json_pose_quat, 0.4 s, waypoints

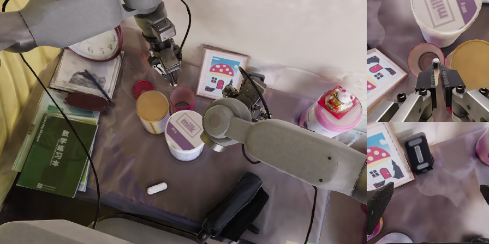R 512 -171 251, 50 -21 -84, -35 -94 3, 97. L 498 55 258, -25 -29 -92, -72 69 -2, 7. Camera 159 -82 1090, 27 9 -96, 30 -95 0
{"right": {"position": [0.512, -0.171, 0.251], "rotation": [0.065, 0.944, -0.165, 0.278], "gripper": 0.097}, "left": {"position": [0.498, 0.055, 0.258], "rotation": [0.174, 0.382, -0.903, 0.086], "gripper": 0.007}}

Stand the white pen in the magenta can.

{"right": {"rotation": [0.066, 0.945, -0.167, 0.272]}, "left": {"position": [0.498, 0.026, 0.209], "rotation": [0.180, 0.382, -0.903, 0.084], "gripper": 0.000}}
